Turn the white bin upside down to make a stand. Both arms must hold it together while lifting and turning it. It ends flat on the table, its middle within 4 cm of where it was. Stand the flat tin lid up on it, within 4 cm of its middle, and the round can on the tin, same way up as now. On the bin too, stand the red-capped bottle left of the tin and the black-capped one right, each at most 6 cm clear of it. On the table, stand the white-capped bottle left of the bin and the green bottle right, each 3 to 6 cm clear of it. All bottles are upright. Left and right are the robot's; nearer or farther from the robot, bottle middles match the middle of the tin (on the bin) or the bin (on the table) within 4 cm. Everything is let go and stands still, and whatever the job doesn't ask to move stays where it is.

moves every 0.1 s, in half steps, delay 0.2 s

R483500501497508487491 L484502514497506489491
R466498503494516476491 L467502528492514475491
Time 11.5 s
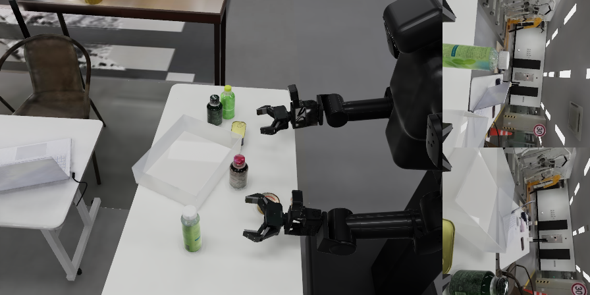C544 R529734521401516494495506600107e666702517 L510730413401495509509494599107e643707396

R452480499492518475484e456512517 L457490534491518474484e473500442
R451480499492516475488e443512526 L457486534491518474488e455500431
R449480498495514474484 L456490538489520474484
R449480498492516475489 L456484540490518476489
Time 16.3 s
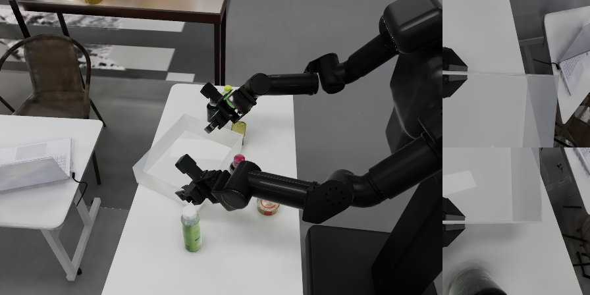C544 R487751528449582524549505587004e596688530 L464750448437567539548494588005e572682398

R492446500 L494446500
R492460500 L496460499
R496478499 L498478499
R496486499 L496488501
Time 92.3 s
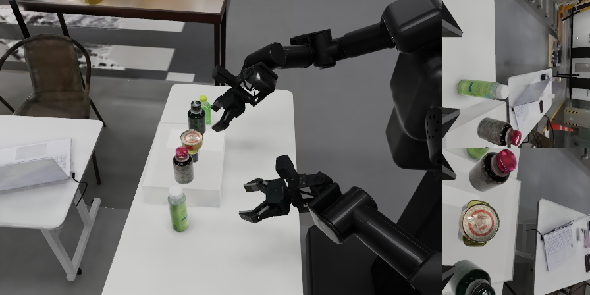C544 R490705487431572496495500600095e588673544 L511704404410540516518500598084e615664331

hold
hold
hold
hold
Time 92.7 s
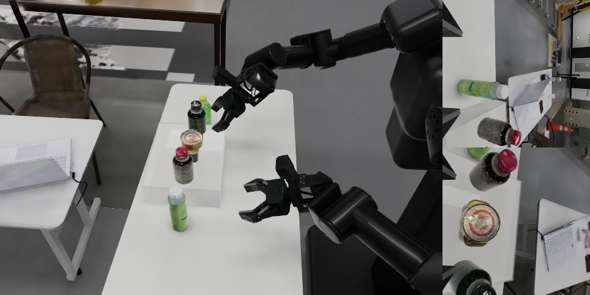C544 R490705487431572496495500600095e588673544 L511704404410540516518500598084e615664331

hold
hold
hold
hold
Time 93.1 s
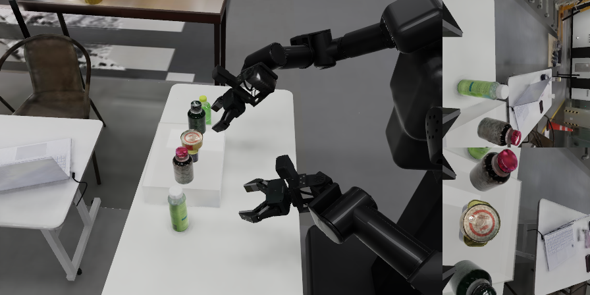C544 R491705487431572496495500600095e589673544 L511704404410540516518500598084e615664331

done
